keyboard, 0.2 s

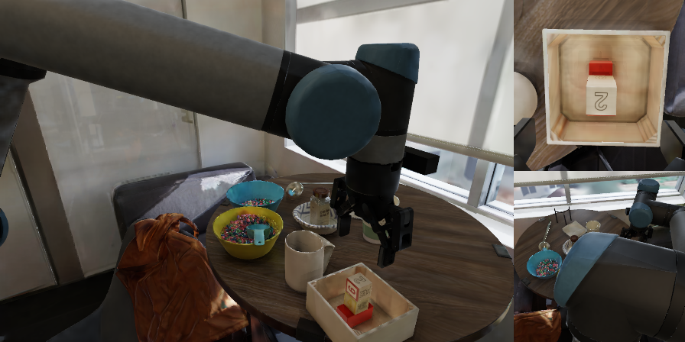R 163 298 410, -1 100 0, 43 1 -90, 85. Camera 461, -1 37 93, 100 3 0

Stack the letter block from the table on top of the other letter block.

-
